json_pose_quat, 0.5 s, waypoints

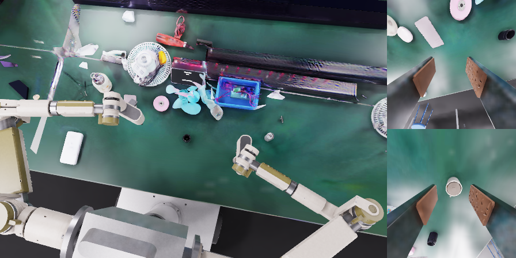R 382 -280 79, 0 1 -100, -99 -17 0, 50. L 423 200 200, 1 0 -100, -26 -97 0, 49. Camera 205 -121 1420, 19 5 -98, 25 -97 0
{"right": {"position": [0.382, -0.280, 0.079], "rotation": [0.002, -0.766, 0.643, 0.002], "gripper": 0.050}, "left": {"position": [0.423, 0.200, 0.200], "rotation": [0.001, -0.992, 0.129, -0.006], "gripper": 0.049}}

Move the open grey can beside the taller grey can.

{"right": {"position": [0.381, -0.280, 0.041], "rotation": [0.001, -0.766, 0.643, 0.002], "gripper": 0.045}, "left": {"gripper": 0.050}}
